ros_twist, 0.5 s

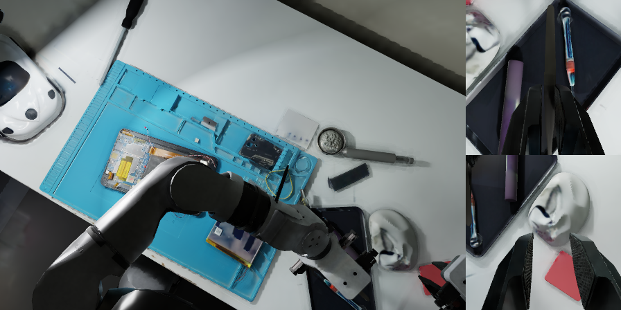R 268 -298 108, 18 56 -81, 94 -33 -1, 27. L 204 -174 64, -8 -57 -82, -95 29 -10, 8. Camera 153 0 861, 17 9 -98, 49 -87 0

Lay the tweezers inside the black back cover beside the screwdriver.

right_twist: {linear: {x: 0.000, y: 0.000, z: 0.000}, angular: {x: 0.00, y: 0.00, z: 0.00}}
right_gripper: {position: 0.027}
left_twist: {linear: {x: 0.001, y: -0.007, z: -0.047}, angular: {x: 0.00, y: 0.00, z: 0.00}}
left_gripper: {position: 0.000}
